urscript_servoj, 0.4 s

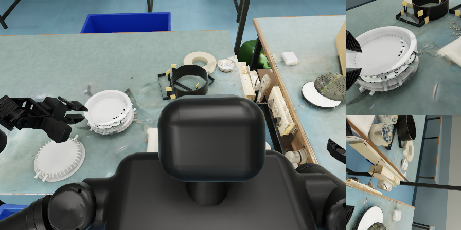R joints 35 -9 -72 -144 -31 40 68, 268 -433 144, 88 38 -28, 40 -91 4, 94. L joints 58 65 69 -120 -9 -33 -53, 378 381 128, 58 -38 -72, -53 50 -69, 23. Camera -155 44 769, 63 3 -78, 0 -100 -3
servoj([0.6125, -0.1512, -1.2584, -2.5108, -0.5458, 0.7028, 1.1934]) # right
rq_move(0) # right
servoj([1.0146, 1.1332, 1.2042, -2.0882, -0.1636, -0.5705, -0.9223]) # left
rq_move(192) # left

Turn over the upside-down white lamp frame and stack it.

servoj([1.0225, 1.1452, 1.2467, -2.1134, -0.4643, -0.7123, -0.7058]) # left
rq_move(190) # left
